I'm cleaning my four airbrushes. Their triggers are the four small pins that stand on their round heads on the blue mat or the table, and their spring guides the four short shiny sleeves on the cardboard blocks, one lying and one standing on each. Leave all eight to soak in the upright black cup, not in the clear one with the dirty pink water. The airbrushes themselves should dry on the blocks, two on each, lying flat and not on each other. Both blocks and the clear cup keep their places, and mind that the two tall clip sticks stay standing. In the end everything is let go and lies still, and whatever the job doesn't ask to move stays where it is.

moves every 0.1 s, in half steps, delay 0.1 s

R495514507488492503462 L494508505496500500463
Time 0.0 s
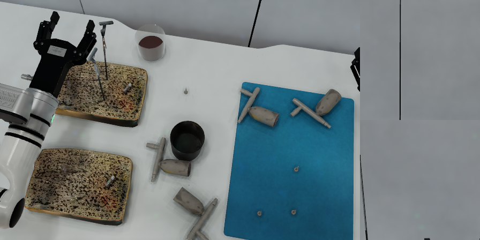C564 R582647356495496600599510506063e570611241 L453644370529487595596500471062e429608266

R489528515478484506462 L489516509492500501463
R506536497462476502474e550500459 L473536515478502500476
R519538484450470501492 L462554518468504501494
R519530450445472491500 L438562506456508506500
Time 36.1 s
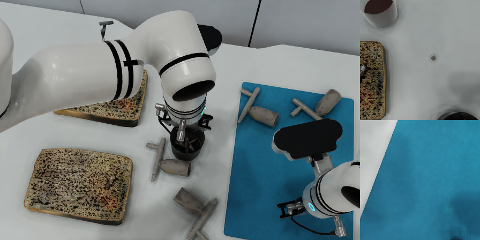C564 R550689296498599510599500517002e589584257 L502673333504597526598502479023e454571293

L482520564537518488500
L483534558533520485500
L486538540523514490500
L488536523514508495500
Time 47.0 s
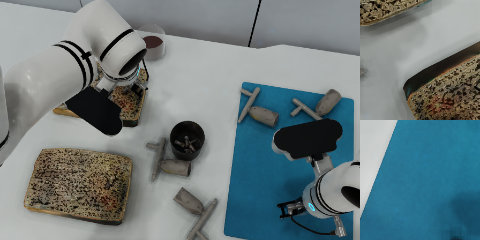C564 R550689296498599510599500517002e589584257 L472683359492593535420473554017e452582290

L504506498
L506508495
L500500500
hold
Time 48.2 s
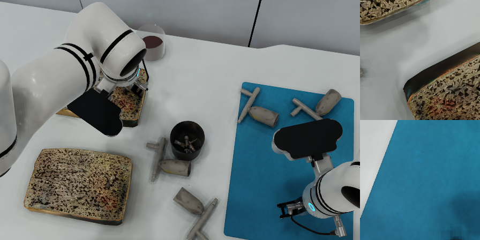C564 R550689296498599510599500517002e589584257 L472684359492593535420473554006e453582289

L500504498500500500495
L500504498
L500504498
L500504498
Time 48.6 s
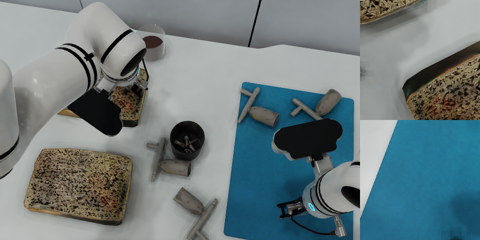C564 R550689296498599510599500517002e589584257 L472684360492593536420473554006e454582289

L500504496
L500504496
L500504496e510502497
L500504496e512502497
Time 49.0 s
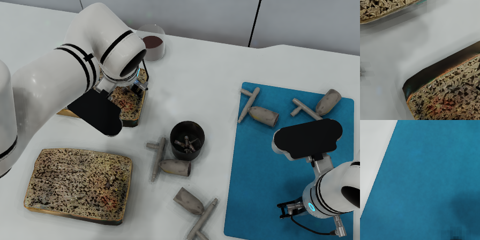C564 R550689296498599510599500517002e589584257 L472684360492593536420473554006e453582289

L500504496e512502497
L507492491496506500495e496492504
L517480486492512501495e487486509
L539460470486524503495
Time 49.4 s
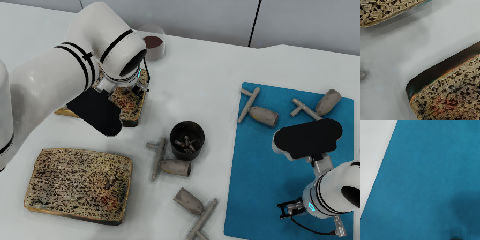C564 R550689296498599510599500517002e589584257 L473684358494594534422474557006e452581290

L560444454482534506495
L584444430480538504495
L590448417480540502495
L588472409476544496495
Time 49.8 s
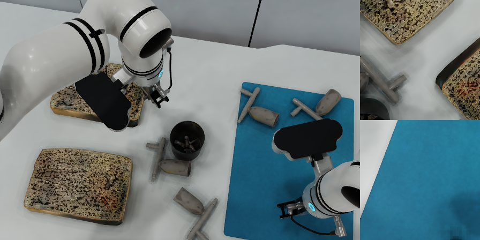C564 R550689296498599510599500517002e589584257 L487674346498597522440481577006e452576292

L576492412473546491495
L551530429479534490495
L535556446485522491495
L519556466491510495495
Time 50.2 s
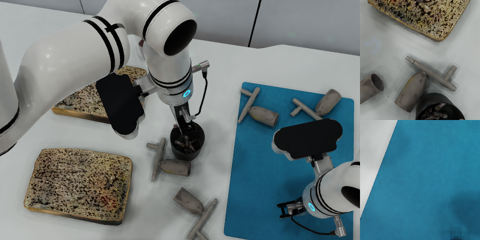C564 R550689296498599510599500517002e589584257 L500675331508599507464497593006e456576291

L514544477
L509524489
L505508493
hold
